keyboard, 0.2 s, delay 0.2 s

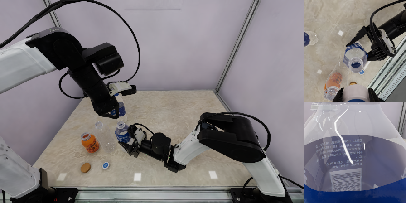R -129 466 295, -91 0 42, 42 -3 91, 65. L -141 296 286, 19 97 13, 53 1 -85, 29. Camera 574, 0 65 76, 100 0 0

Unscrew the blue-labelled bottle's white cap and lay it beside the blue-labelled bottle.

R> z14 L> x13
